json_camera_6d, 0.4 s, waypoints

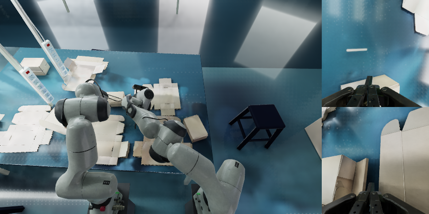R -230 -57 1413, -43 7 90, 90 16 41, 0. L -490 -61 1399, -4 8 100, -5 -100 8, 0. Camera 1170, 1 -56 -83
{"right": {"position": [-0.230, -0.057, 1.413], "rotation": [0.111, -0.985, 0.132, 0.897, 0.156, 0.414], "gripper": 0.000}, "left": {"position": [-0.490, -0.061, 1.399], "rotation": [-0.998, 0.050, -0.043, -0.053, -0.995, 0.078], "gripper": 0.000}}

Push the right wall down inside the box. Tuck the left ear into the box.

{"right": {"position": [-0.242, -0.059, 1.423], "rotation": [0.120, -0.987, 0.110, 0.890, 0.156, 0.428], "gripper": 0.000}, "left": {"position": [-0.490, -0.061, 1.399], "rotation": [-0.998, 0.050, -0.043, -0.053, -0.996, 0.078], "gripper": 0.000}}
